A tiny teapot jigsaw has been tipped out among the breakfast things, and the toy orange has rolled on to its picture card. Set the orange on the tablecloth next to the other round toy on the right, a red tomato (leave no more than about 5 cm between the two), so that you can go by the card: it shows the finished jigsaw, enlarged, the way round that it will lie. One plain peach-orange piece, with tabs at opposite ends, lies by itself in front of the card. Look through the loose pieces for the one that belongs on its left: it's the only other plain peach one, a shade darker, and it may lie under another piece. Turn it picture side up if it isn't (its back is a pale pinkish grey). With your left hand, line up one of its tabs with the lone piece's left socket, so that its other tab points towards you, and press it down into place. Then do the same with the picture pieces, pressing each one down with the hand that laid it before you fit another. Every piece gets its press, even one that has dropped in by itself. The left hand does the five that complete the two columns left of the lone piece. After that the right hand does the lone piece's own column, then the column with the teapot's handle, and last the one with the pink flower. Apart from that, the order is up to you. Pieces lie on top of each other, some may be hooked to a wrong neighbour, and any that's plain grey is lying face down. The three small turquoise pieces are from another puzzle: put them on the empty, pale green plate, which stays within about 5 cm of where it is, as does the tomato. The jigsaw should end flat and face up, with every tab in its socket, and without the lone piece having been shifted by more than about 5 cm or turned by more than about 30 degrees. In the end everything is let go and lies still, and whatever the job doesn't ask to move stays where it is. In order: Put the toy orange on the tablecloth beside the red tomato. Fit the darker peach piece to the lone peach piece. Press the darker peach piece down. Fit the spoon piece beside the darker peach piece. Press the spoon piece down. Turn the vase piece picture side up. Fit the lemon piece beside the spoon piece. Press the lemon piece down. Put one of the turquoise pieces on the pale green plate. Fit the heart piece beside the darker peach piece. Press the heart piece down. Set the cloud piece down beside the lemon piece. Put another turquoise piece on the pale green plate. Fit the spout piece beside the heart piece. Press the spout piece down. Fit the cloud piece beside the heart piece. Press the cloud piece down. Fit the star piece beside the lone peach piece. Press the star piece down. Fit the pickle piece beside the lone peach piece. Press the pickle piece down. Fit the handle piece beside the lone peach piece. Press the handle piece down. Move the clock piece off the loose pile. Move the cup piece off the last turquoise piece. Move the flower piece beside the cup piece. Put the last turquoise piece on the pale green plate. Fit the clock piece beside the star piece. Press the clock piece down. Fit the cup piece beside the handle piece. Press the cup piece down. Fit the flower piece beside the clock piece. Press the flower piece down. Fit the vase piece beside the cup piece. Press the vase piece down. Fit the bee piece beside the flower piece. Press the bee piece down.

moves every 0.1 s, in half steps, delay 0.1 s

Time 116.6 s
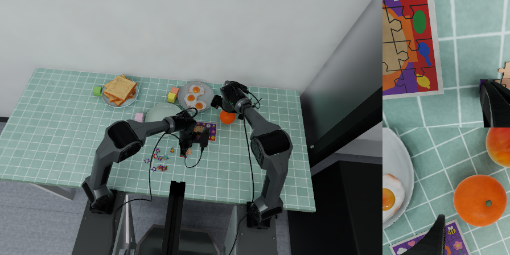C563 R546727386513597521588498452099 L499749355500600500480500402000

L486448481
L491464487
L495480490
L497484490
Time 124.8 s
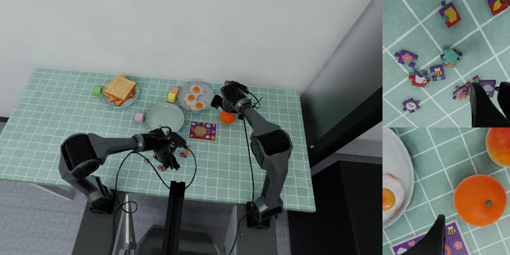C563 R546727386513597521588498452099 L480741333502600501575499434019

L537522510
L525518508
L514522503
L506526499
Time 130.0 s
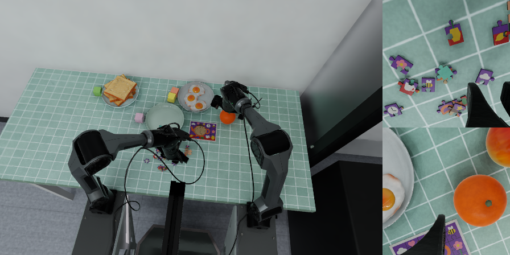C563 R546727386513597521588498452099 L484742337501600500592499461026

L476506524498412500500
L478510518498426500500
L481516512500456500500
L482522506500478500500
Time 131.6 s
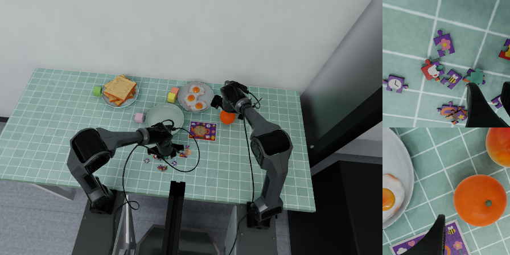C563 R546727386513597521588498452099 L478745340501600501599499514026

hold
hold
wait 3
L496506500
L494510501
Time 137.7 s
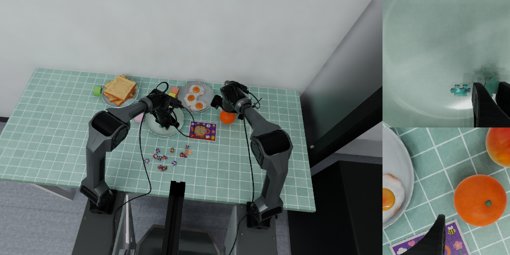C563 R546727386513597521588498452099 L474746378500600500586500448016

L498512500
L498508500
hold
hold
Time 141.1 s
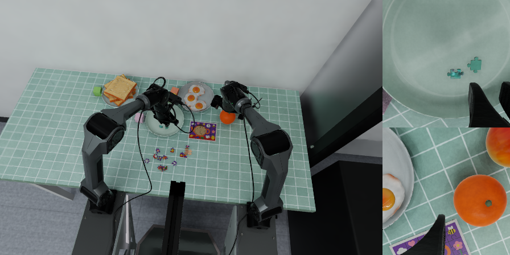C563 R546727386513597521588498452099 L474737376501600500581499442023

L502514421498596502500
L504518417500606502500
L506522415502610500500
L506522415504612500500
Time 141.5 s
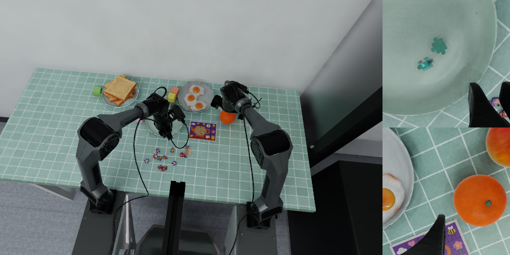C563 R546727386513597521588498452099 L474738363499600497543498410023

L504524419504606500500
L502524423504602500500
L502524440502582500500
L501524452502566500500
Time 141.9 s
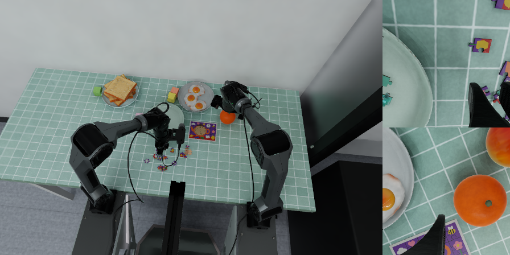C563 R546727386513597521588498452099 L475741350499600498487498401023

L501524468502540498500
L500526478502522498500
L499524486502510498500
L499522488
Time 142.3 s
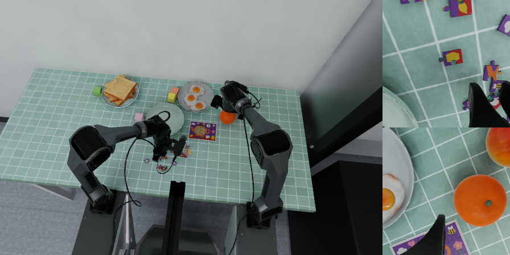C563 R546727386513597521588498452099 L475744345499600499465499406023

L499516492
L499512494
L500510496
L498510496
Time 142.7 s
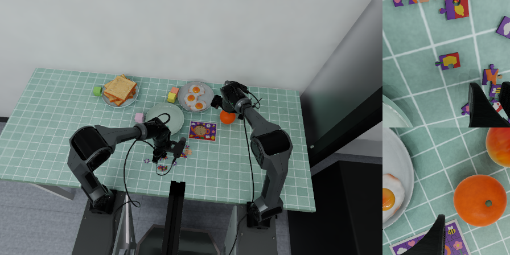C563 R546727386513597521588498452099 L475745344500600499465499406023

L498508496
L498508496
L500506496
L500506498
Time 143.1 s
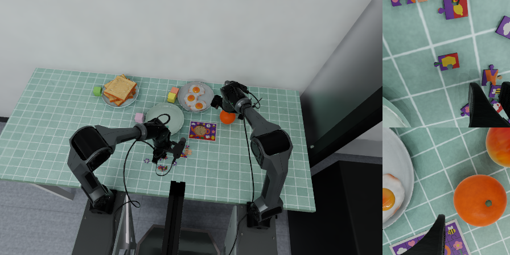C563 R546727386513597521588498452099 L475746344500600500464500407023

L500504498
hold
hold
hold
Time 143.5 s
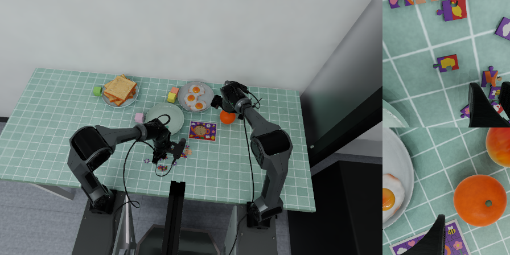C563 R546727386513597521588498452099 L475746344500600500464500407023

L498508496
L497512494
L497512494
L499514494
L499514492
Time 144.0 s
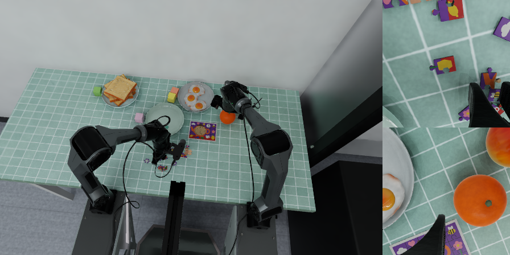C563 R546727386513597521588498452099 L475747343500600500463500407023

L497516492
L497516492
L500510496
L500506498
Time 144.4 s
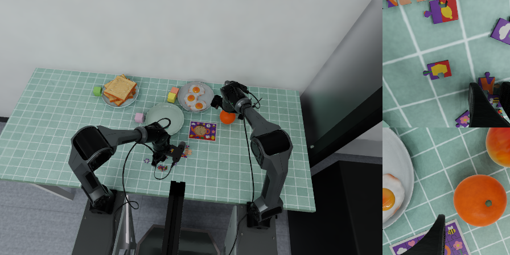C563 R546727386513597521588498452099 L475749342500600500462500407023

hold
hold
L500502500498498502495
L500502500498498502495
L500502500
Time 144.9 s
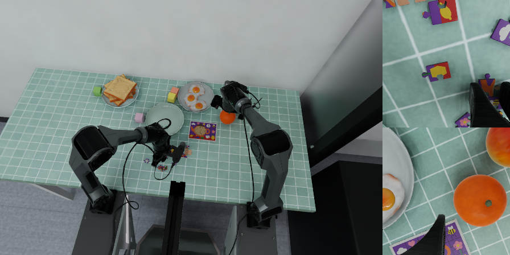C563 R546727386513597521588498452099 L475750342500600500463500407021

hold
hold
hold
L500496500
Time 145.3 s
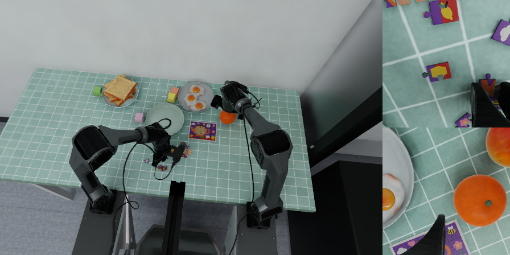C563 R546727386513597521588498452099 L475750342500600500463500407019

L500492500
L500482500
L498472498
L498462498
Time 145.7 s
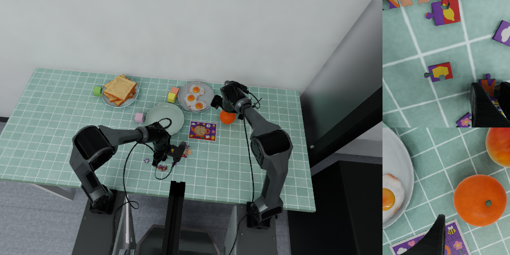C563 R546727386513597521588498452099 L475749342499600499463499407019

L498454500
L500462500
L500472500
L500482500
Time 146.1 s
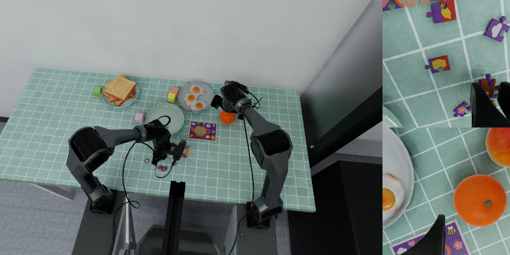C563 R546727386513597521588498452099 L475745342499600499463498407019

L500486500
L500486500
L500486500
L500488500
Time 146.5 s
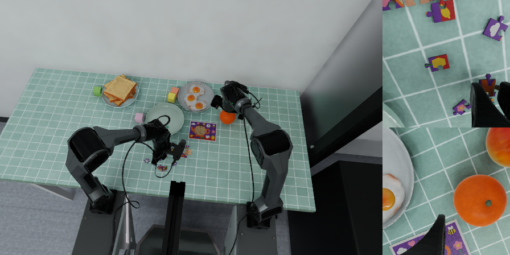C563 R546727386513597521588498452099 L475744342499600499463499407019

L500494500
hold
hold
hold
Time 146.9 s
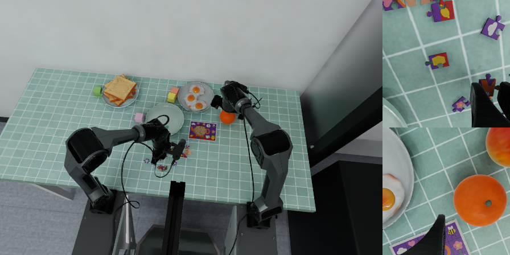C563 R546727386513597521588498452099 L475743342500600499463499407019

L506496503500488500500
L513492505500474500500
L523490506500454500500
L529492507498440500500
L537496508498424500500
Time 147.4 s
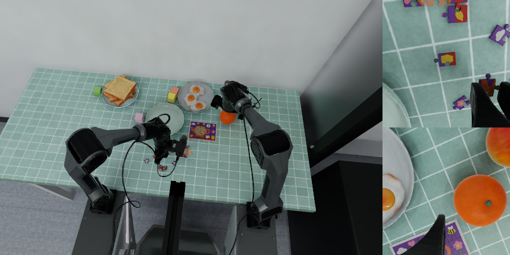C563 R546727386513597521588498452099 L477741343500600500474500403019

L541502510496414500500
L545506510494404501500
L547506509494398501500
L549508509494394501500
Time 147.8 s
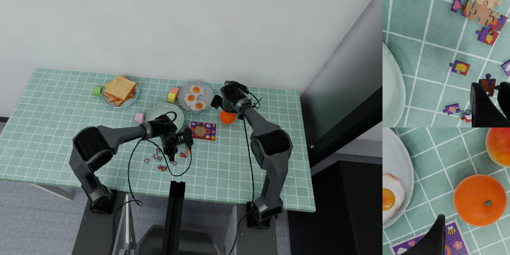C563 R546727386513597521588498452099 L483740345501600501518501402019

L551510509494394501500
L549512509494396499500
L547514507494400499500
L543516506494410499500
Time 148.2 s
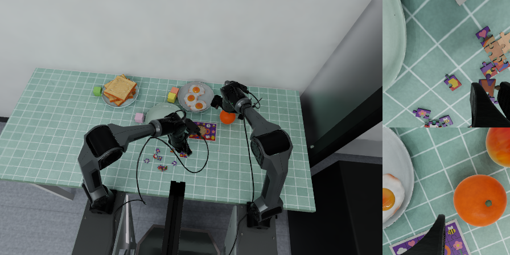C563 R546727386513597521588498452099 L491739348501600501568501427019

L539516504496418498500
L532518503496434500500
L526520501496446500500
L510524501496468500500
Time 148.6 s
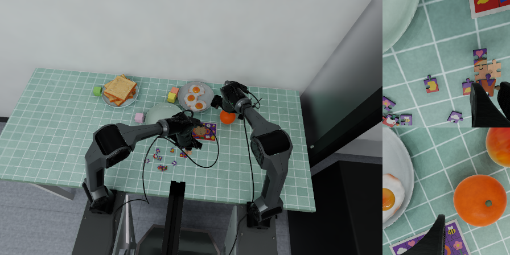C563 R546727386513597521588498452099 L498741349501600502595499469019

L498528498496484500500
L492530499498494500500
L488532499
L494528499
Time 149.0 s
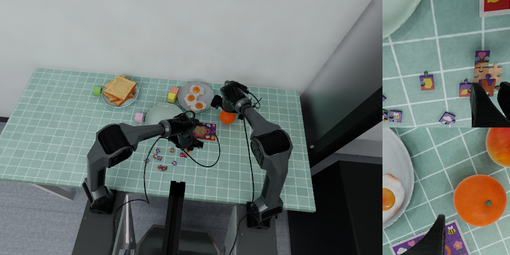C563 R546727386513597521588498452099 L498742348500600501597500478019

L496520500
L498516502
L498516502
L498516502
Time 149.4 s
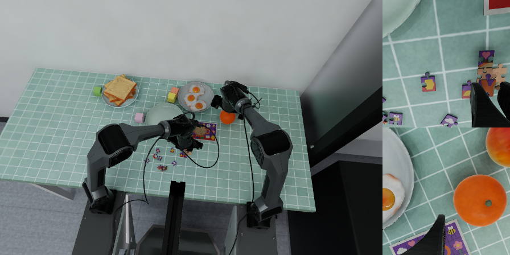C563 R546727386513597521588498452099 L497743348501600501598500478019

L498516502
L498514500
L500508500
L500504498
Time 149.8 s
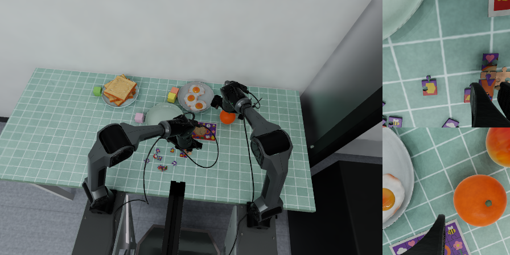C563 R546727386513597521588498452099 L497745349500600501598500479019

hold
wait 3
L498504500
L494510501
L494510501
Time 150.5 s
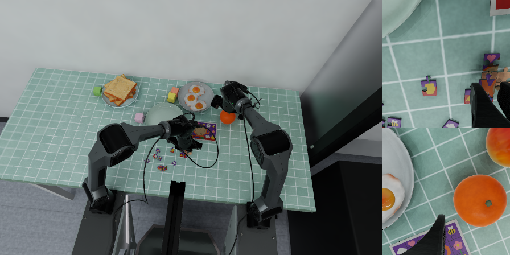C563 R546727386513597521588498452099 L497746348501600500598499479019

L492512501
L492512501
L492512501
L494512501
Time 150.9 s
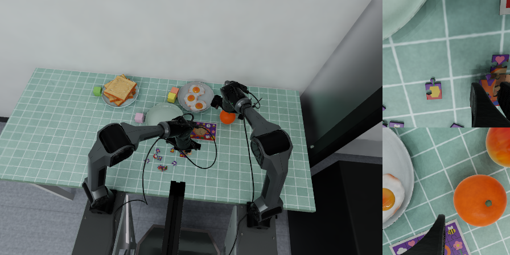C563 R546727386513597521588498452099 L495748348501600500598499479019

L496508500
L498506500
hold
hold
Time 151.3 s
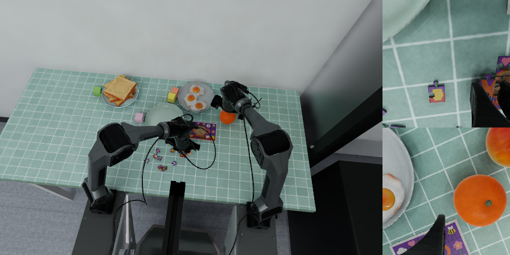C563 R546727386513597521588498452099 L495749348501600500598499479019

hold
hold
L500500500500500502505
L500500500500500502505
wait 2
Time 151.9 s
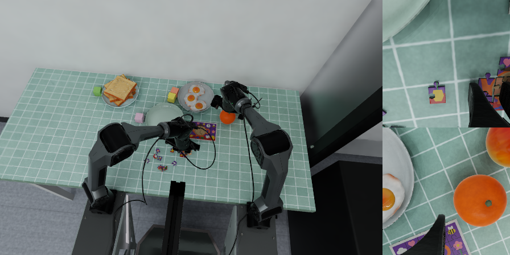C563 R546727386513597521588498452099 L494749348501600500598500479023

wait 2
L502492502
L502488502
L496484502
L490482503
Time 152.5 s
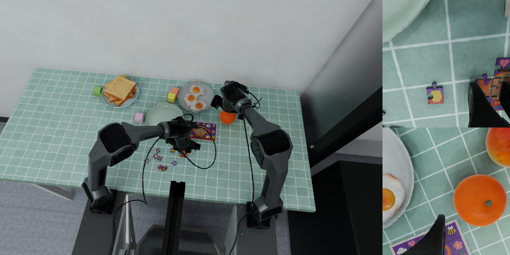C563 R546727386513597521588498452099 L495749349501600500598499479023

L492484503
L496486502
L498486502
L498488502
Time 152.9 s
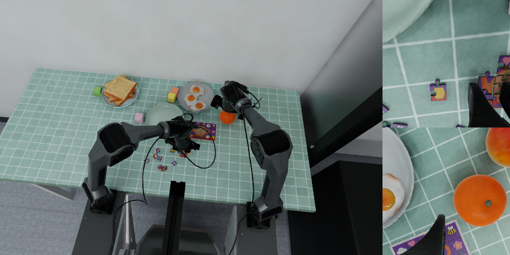C563 R546727386513597521588498452099 L494748348500600500598500479023

L498488502
L498488502
L498490502
L498494500
hold
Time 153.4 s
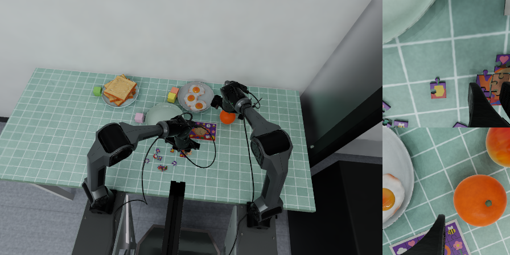C563 R546727386513597521588498452099 L494747349501600500598499479023

hold
hold
hold
L498506500500500500476
L498510502500500500476
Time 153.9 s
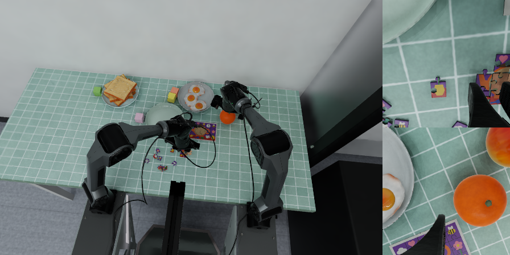C563 R546727386513597521588498452099 L494747349501600500598499479018

L498514502500500500489
L498516500
L498520500
L500522500
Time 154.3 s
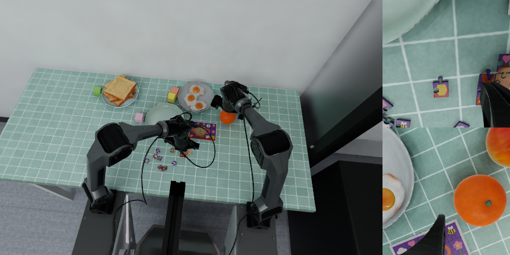C563 R546727386513597521588498452099 L494747349500600500598500480000

L500526500
L500530500
L500532498
L500528498
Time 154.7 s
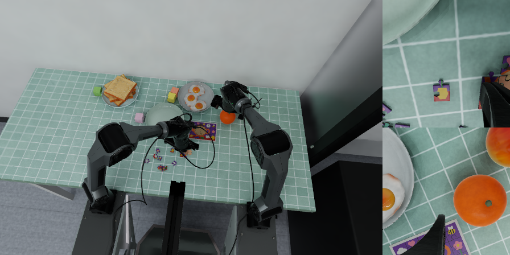C563 R546727386513597521588498452099 L493748349501600500598499480000

L500520500
L500520500
L500520500
L500520500
L500520500
L500518498
L498518498
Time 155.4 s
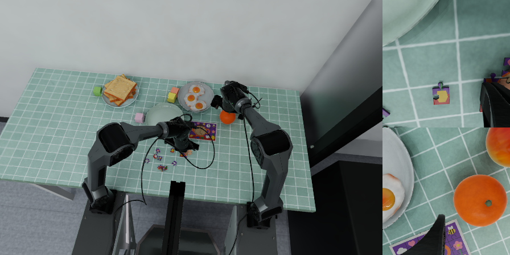C563 R546727386513597521588498452099 L494749349501600500598499479000

L498518498
L498518498
L498518498
L498518498
L498518498
L498518498
L498518498
L498518498
L498508498
L500496500
L500486500
L500476498
L509460491
L521442484
L521448486
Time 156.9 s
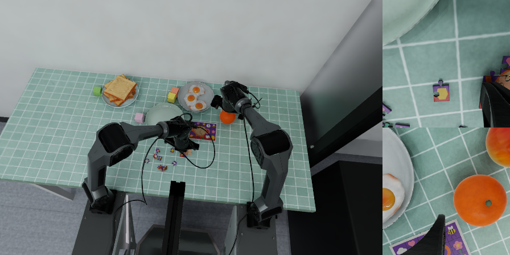C563 R546727386513597521588498452099 L494748349500600500598500479000

L515464488
L505478493
L502482498
L504482498
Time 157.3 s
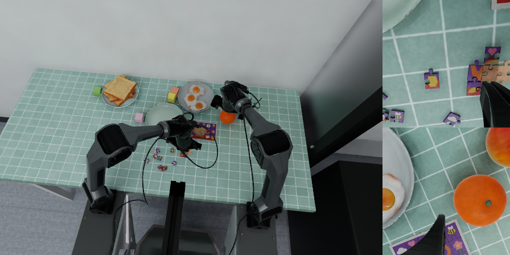C563 R546727386513597521588498452099 L496744347500600500598500479000

L504482498
L504486498
L502492500
L502496500
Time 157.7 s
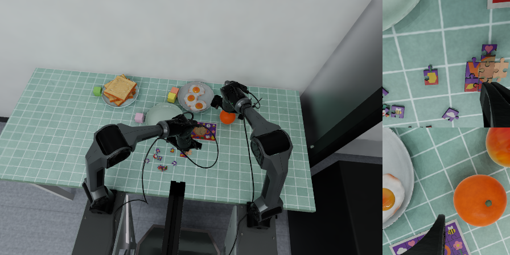C563 R546727386513597521588498452099 L496742347500600500598500479000

hold
hold
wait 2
L485498473500530500527
L473496446500562500527
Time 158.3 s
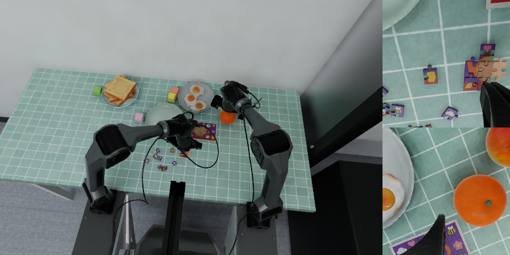C563 R546727386513597521588498452099 L496742347501600500598499478004

L460510426500588502519
L460524418500598500500
L471530447500568498500
L482528476502536498500
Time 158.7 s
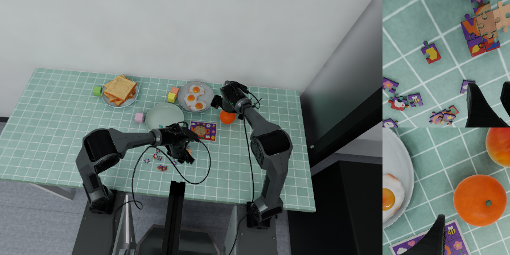C563 R546727386513597521588498452099 L490742337499600499583501444026

L491524495502510498500
L492520501
L494516503
L496512502
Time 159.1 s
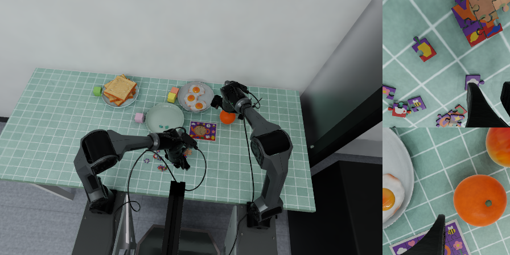C563 R546727386513597521588498452099 L488745334499600499573500432026

L498508502
L498508500
L498508500
L498506502
